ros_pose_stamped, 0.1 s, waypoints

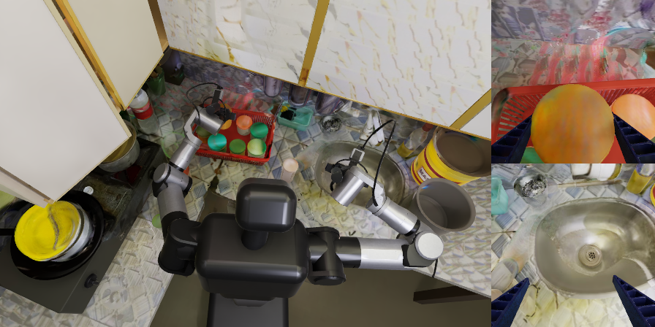R 358 -373 207, 63 -27 -73, -39 -92 0, 103. L 676 165 147, 74 -13 -66, -17 -99 0, 91. Camera -193 20 1269, 47 1 -88, 5 -100 1
right_pose: {position: {x: 0.3575, y: -0.3729, z: 0.2072}, orientation: {x: 0.912, y: -0.184, z: 0.359, w: 0.074}}
right_gripper: {position: 0.1029}
left_pose: {position: {x: 0.6756, y: 0.1646, z: 0.1472}, orientation: {x: 0.907, y: -0.079, z: 0.412, w: 0.036}}
left_gripper: {position: 0.0914}

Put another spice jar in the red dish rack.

right_pose: {position: {x: 0.3572, y: -0.3729, z: 0.2072}, orientation: {x: 0.913, y: -0.188, z: 0.356, w: 0.069}}
left_pose: {position: {x: 0.6750, y: 0.1644, z: 0.1356}, orientation: {x: 0.907, y: -0.079, z: 0.412, w: 0.036}}
left_gripper: {position: 0.0504}
